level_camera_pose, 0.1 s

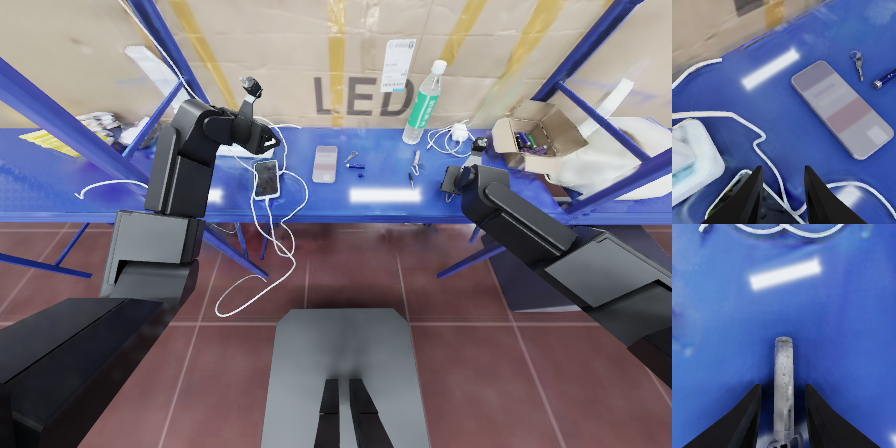R 348 433 382, 19 75 63, 96 0 -29, 30. L -168 328 439, 46 67 58, 79 0 -62, 28. Base. Camera 446, 0 87 49, 100 0 0
R587608346519575563596500471030 L458582360546567558579500438028 B500500500

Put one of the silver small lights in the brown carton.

R587608346519575563596500471000
